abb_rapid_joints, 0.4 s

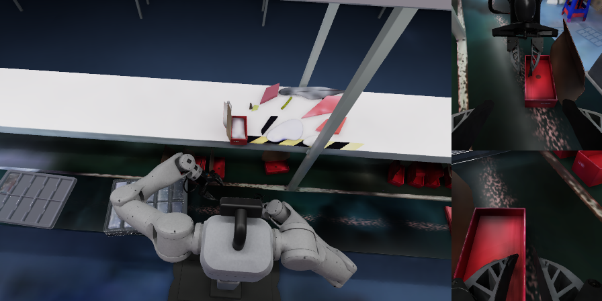R joints -101 -43 57 -115 7 27 32, 274 -42 45, 25 65 -72, 94 -35 0, 23. L joints 40 -34 -16 -94 -29 -1 -66, 316 77 150, -26 -71 -65, -94 34 1, 82. Camera -174 42 1321, 54 2 -84, 7 -100 2
T_ROB_R: MoveAbsJ [-100.9,-42.6,57.3,-114.5,6.6,26.8,32.1], vmax, fine, tool0;
T_ROB_R: g_MoveTo 23.2;
T_ROB_L: MoveAbsJ [40.1,-33.7,-15.8,-93.6,-29.0,-1.4,-66.3], vmax, fine, tool0;
T_ROB_L: g_MoveTo 81.8;

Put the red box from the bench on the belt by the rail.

T_ROB_R: MoveAbsJ [-100.8,-42.8,57.0,-113.9,6.4,26.5,32.2], vmax, fine, tool0;
T_ROB_R: g_MoveTo 0.0;
T_ROB_L: g_MoveTo 82.2;
